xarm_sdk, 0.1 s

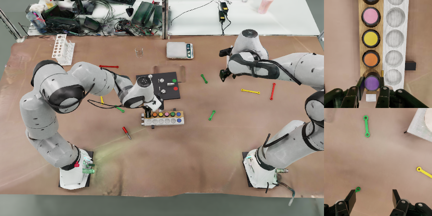R 435 -357 218, 1 2 -100, 34 -94 -1, 67. L 291 117 45, -3 0 -100, -100 -6 3, 29. Camera -300 28 1286, 45 0 -89, 0 -100 0
right.set_servo_cartesian([435.3, -356.6, 218.5, -179.3, -0.6, 19.6])
right.set_gripper_position(648)
left.set_servo_cartesian([290.7, 116.5, 45.4, 178.3, 0.2, -86.7])
left.set_gripper_position(280)

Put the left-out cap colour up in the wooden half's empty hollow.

right.set_servo_cartesian([448.7, -359.7, 219.6, -180.1, 0.1, 20.4])
right.set_gripper_position(644)
left.set_servo_cartesian([295.2, 117.5, 45.5, 180.1, -0.2, -87.2])
left.set_gripper_position(0)
